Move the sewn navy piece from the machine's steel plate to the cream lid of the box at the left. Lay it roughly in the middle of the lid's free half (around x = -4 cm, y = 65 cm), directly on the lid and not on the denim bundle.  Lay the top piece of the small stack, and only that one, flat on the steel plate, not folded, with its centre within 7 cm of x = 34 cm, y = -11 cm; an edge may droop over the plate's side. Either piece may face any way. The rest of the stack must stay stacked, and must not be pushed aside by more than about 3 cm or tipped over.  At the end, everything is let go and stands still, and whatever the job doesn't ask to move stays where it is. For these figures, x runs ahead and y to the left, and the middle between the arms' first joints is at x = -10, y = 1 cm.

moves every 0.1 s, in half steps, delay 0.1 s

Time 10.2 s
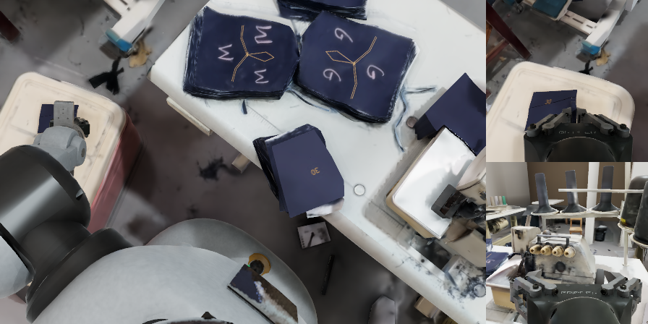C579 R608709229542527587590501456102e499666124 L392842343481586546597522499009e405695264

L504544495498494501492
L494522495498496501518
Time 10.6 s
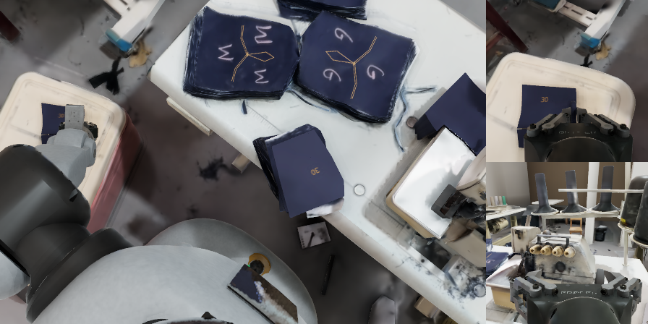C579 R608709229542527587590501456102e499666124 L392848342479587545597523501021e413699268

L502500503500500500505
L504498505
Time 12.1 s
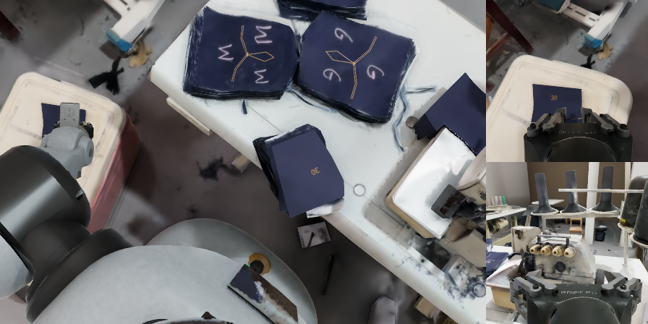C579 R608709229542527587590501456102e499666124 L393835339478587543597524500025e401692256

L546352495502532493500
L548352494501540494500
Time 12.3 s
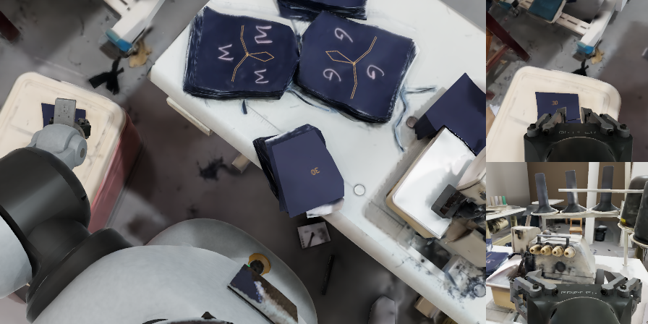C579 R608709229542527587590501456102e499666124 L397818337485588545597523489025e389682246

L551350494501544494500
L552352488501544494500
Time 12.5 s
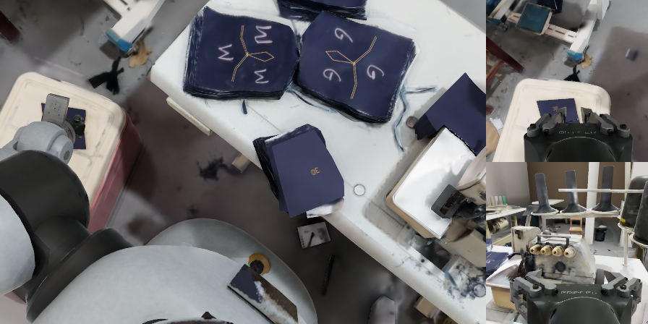C579 R608709229542527587590501456102e499666124 L400804336493588547594521474025e380671243

L556356485501544494500
L563360484499544496500
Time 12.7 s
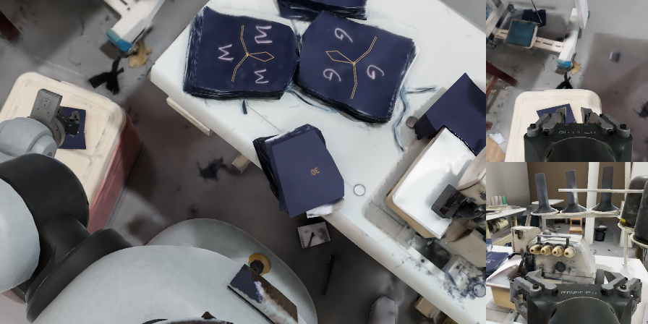C579 R608709229542527587590501456102e499666124 L404789334501588547590520461025e372658243

L578368483496542495500
L588372483495542496500
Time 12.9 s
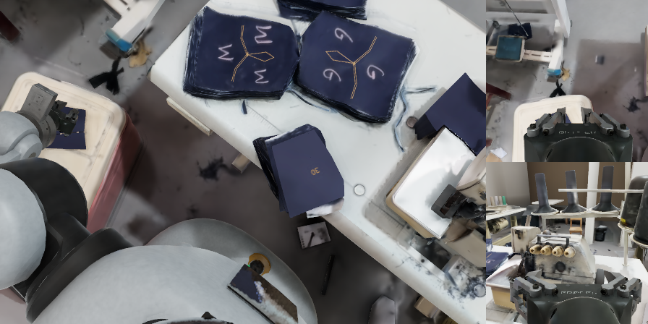C579 R608709229542527587590501456102e499666124 L411776333509589545583518448025e367646244

L599380485492540499500
L606386484488536504500e475408582
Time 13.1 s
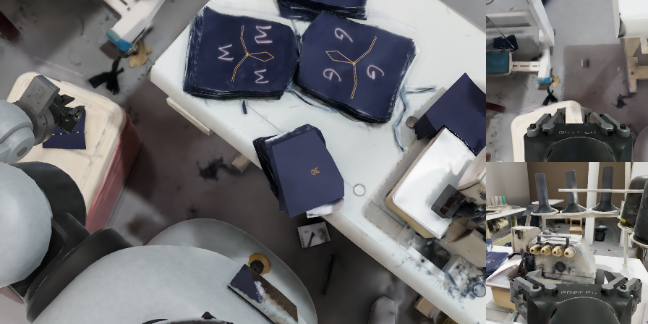C579 R608709229542527587590501456102e499666124 L419765331514590540575517436025e363636249

L619396488487534502500e483424606
L626404484487536502500
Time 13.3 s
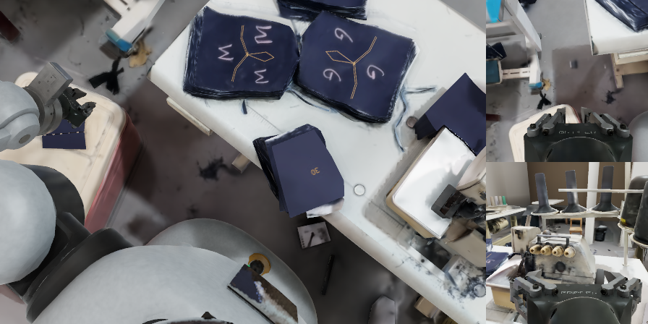C579 R608709229542527587590501456102e499666124 L430754330517592534567514427025e362629258

L626414484487534502500
L633418484487534502500e530424681
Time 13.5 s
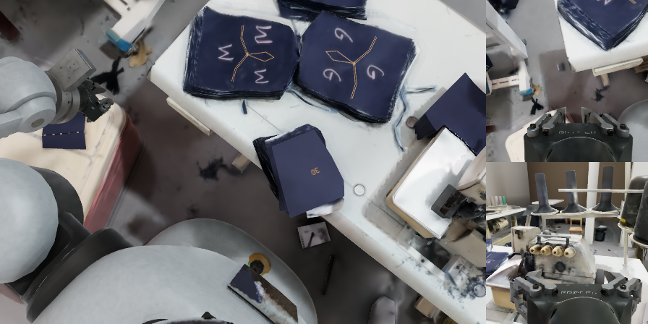C579 R608709229542527587590501456102e499666124 L442745328520594527559510420025e362623271

L634430481486538505500e559408714
L636440474486540505500
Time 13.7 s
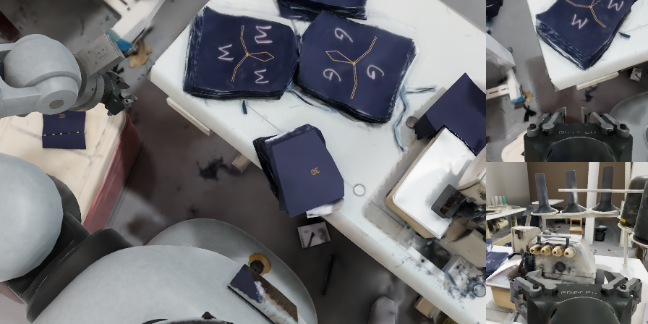C579 R608709229542527587590501456102e499666124 L452740327520596521551508415025e365618285

L638454470495528494500
L651462463499518483500e559522598
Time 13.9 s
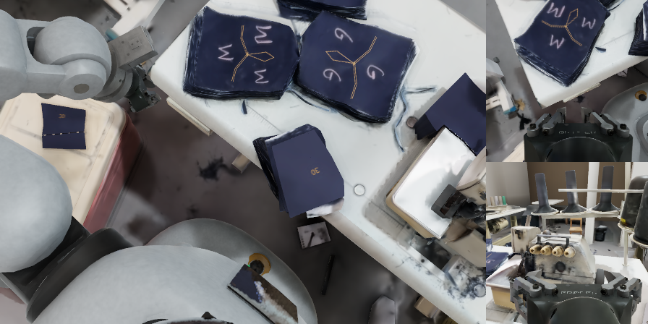C579 R608709229542527587590501456102e499666124 L464734325522596516542506409025e372612302

L655478453505510474500e557544582
L637498456507502472500
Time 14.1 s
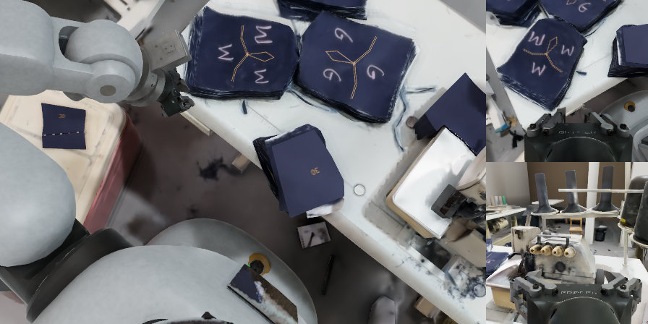C579 R608709229542527587590501456102e499666124 L480731322530594516537504407025e379615311

L636512444505502471500
L630520446507502472500
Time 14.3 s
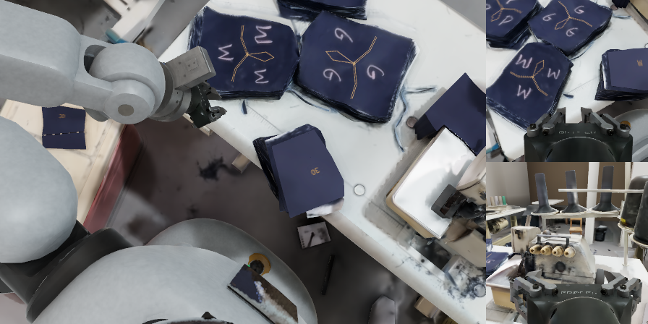C579 R608709229542527587590501456102e499666124 L499731317543588519538502407025e387624321

L606528452505502476500
L589532465504502479500
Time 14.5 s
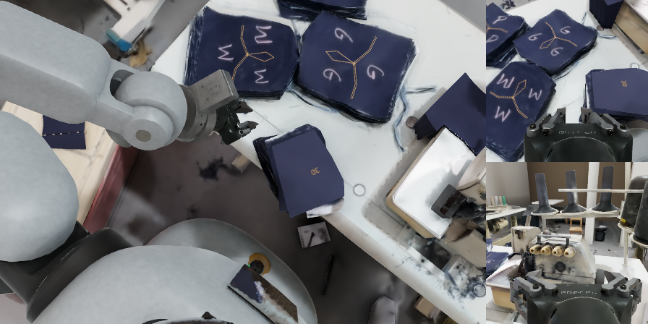C579 R608709229542527587590501456102e499666124 L511733311551583521537500407025e394632326

L564544482503500490500e553578517
L549552488e550576510
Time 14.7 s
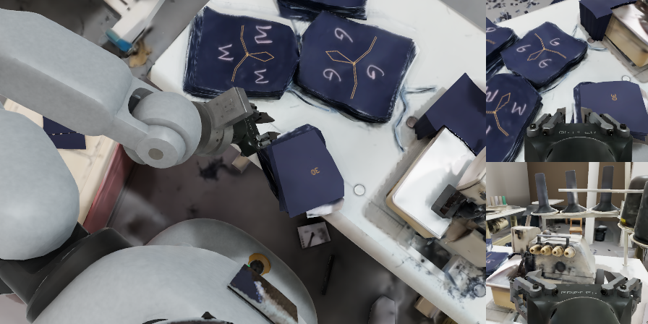C579 R608709229542527587590501456102e499666124 L518737308555581521536499407025e400640329

L534544499
L522536503
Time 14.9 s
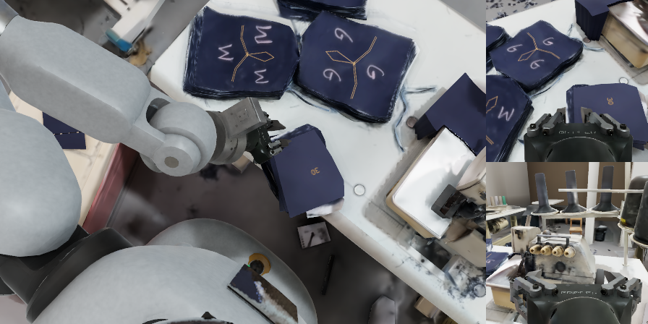C579 R608709229542527587590501456102e499666124 L521740307555581521537499407025e403645329

L509520506
L501508504
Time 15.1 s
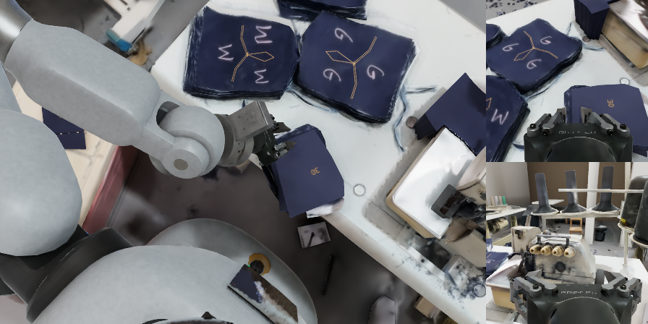C579 R608709229542527587590501456102e499666124 L523743308555581521537500407025e406648330

L500502503
hold
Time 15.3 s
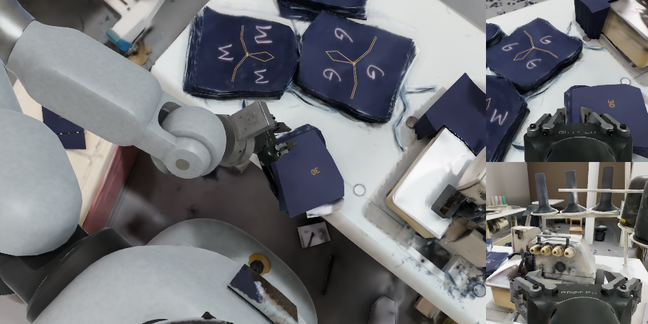C579 R608709229542527587590501456102e499666124 L523743308555581521537500407025e406648330

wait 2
L498506501
L498510501
L499514498500502500500
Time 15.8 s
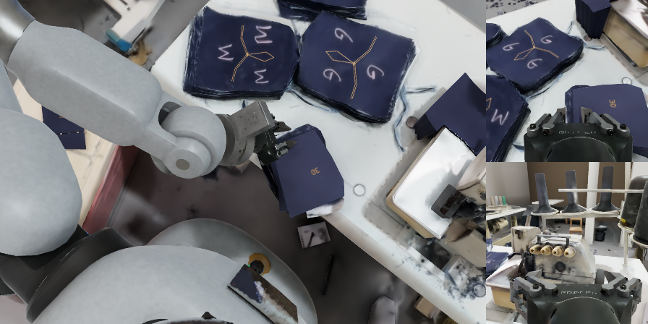C579 R608709229542527587590501456102e499666124 L523744308555581522537500407025e406648330

L499510498
L499510498
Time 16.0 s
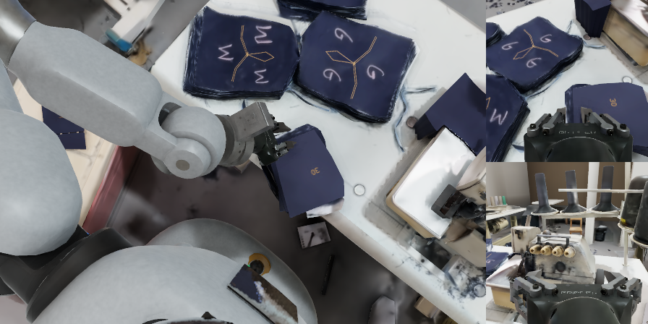C579 R608709229542527587590501456102e499666124 L523745308555581521536500407025e406649330

L500510500
L499514498
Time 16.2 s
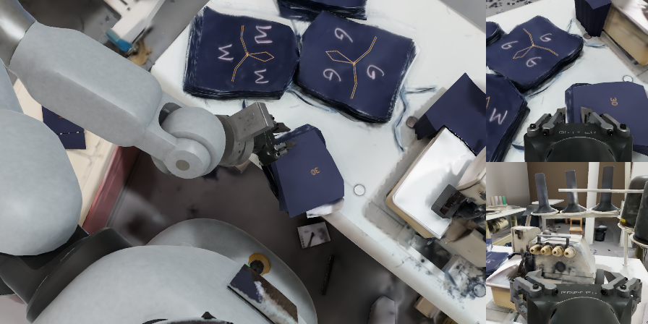C579 R608709229542527587590501456102e499666124 L523746308555581521536500407025e406649330

L500510500
L499510498
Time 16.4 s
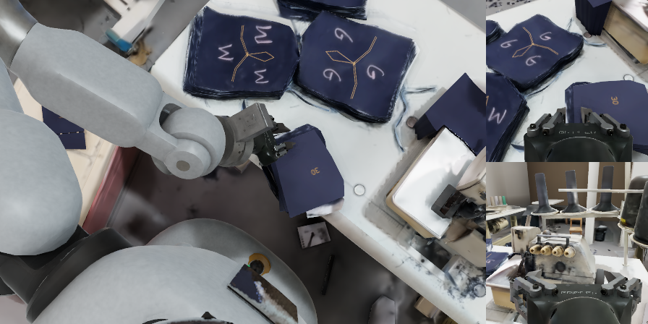C579 R608709229542527587590501456102e499666124 L523747308555581521536500407025e407649330

L502510499
L499514498
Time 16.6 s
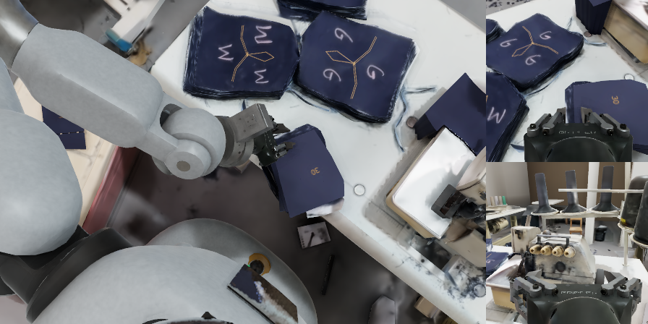C579 R608709229542527587590501456102e499666124 L523748308555581522536500407025e407650330

L499510498
L500500500
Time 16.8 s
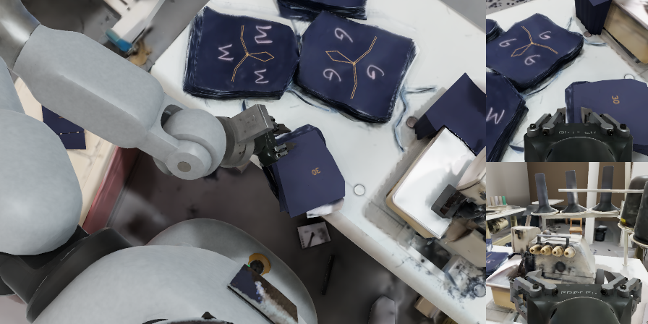C579 R608709229542527587590501456102e499666124 L524748308555580522536500407025e407650330

hold
hold
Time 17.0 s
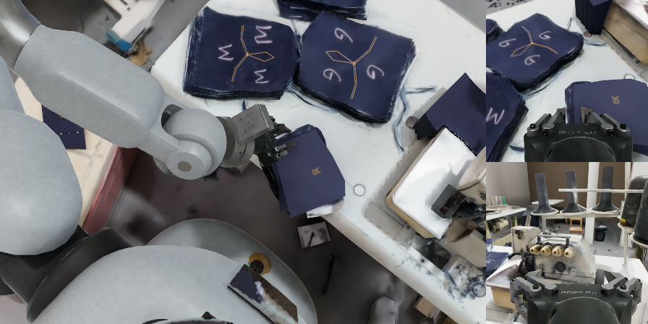C579 R608709229542527587590501456102e499666124 L524748308555581521536500407025e407650330

hold
L500502500500500500475
